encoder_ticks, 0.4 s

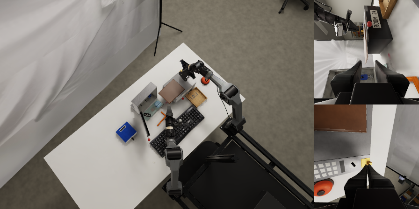R joints -12 124 -106 1 52 -92, 530 -319 142, 44 -1 -90, 90 0 44, 0. L joints -41 127 -51 3 -65 89, 396 -44 102, 73 -67 -11, -9 7 -99, 33. Camera 189 252 1434, 21 -19 -96, -68 -73 -1
1907,3455,847,2056,2640,997,0,1584,3492,1465,2080,1310,3065,33

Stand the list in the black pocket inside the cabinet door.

1907,3455,847,2056,2640,997,0,1581,3506,1448,2083,1302,3070,32
